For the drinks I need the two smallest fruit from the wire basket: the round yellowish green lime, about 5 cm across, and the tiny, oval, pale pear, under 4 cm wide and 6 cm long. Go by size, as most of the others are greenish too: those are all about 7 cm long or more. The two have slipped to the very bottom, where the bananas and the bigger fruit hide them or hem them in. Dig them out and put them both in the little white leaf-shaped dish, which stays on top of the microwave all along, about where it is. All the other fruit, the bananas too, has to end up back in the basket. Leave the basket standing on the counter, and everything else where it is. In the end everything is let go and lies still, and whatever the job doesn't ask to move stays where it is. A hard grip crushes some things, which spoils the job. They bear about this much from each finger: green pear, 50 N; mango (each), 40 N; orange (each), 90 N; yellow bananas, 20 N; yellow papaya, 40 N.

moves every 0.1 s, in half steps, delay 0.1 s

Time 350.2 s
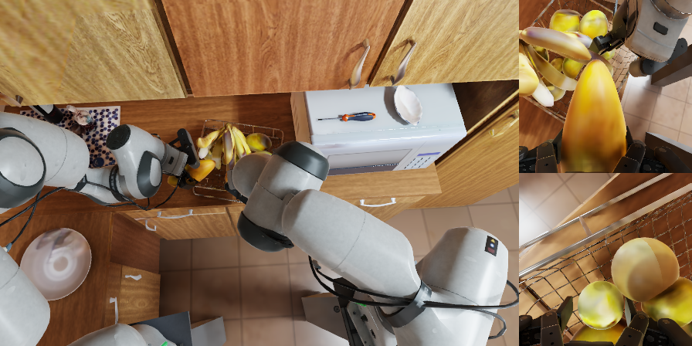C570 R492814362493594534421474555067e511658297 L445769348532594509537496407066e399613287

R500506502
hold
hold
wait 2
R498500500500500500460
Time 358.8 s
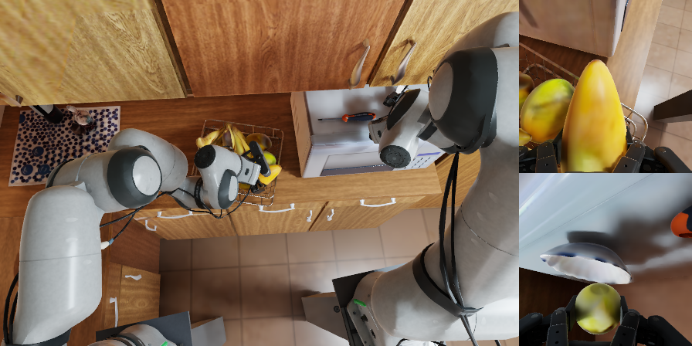C570 R616730396542550576414496550052e579588306 L501797354543589514536497407066e429650300

hold
hold
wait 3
R503506515 L500516502500500498500
R508514529 L500530502
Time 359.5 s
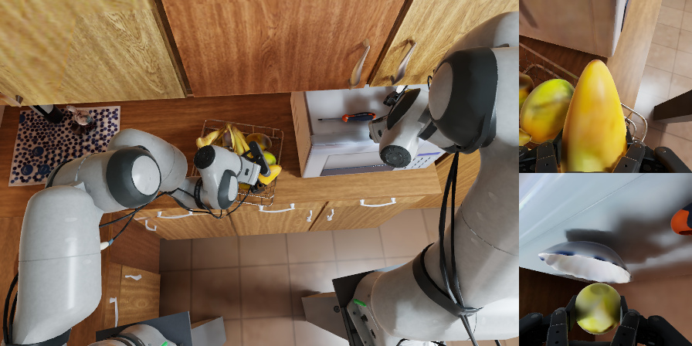C570 R616730397542550576414496550052e579589306 L501797354543589514536497407066e428651300

R507512524 L500526502
R505516514 L501520502
R504514511 L503512503
R505518515 L501520502
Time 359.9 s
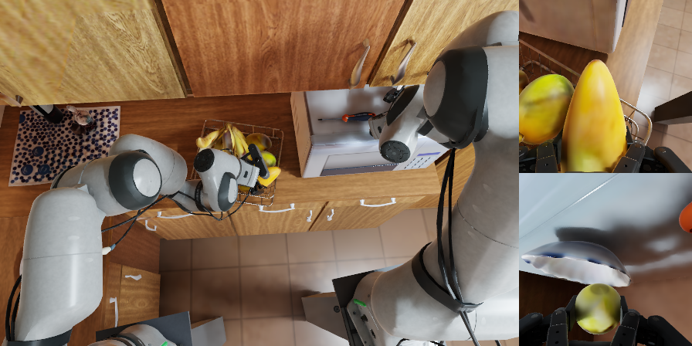C570 R617733401542550576414496550052e579592310 L501802354544588515537497407066e428656300

R504514511 L500518500
R501510504 L500512502
R500510502 L501510502
R501514504 L502514500
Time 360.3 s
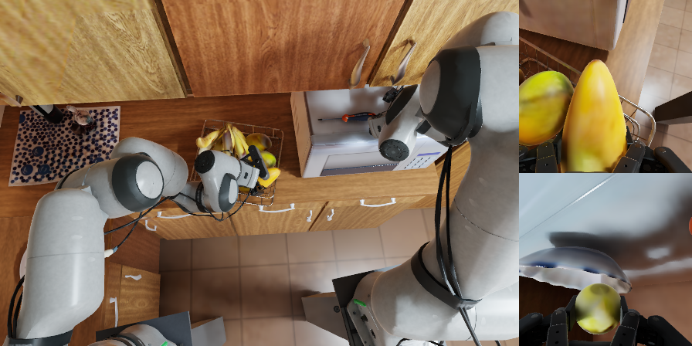C570 R618735403542550576414496550052e579594312 L501805354544588515537497407066e428659299

R501514506 L502518500
R501512506 L500516500
R501510504 L499514498
R500504502 L499510496
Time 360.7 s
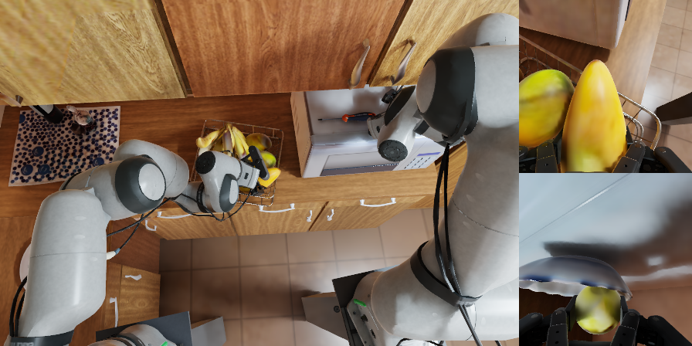C570 R618738404542550576414496550052e579596313 L501807355544588515537498407066e428661299

L499506494
L499506494
L499506494
L499506494
L499506494
L499504494
L499504494
L499504494
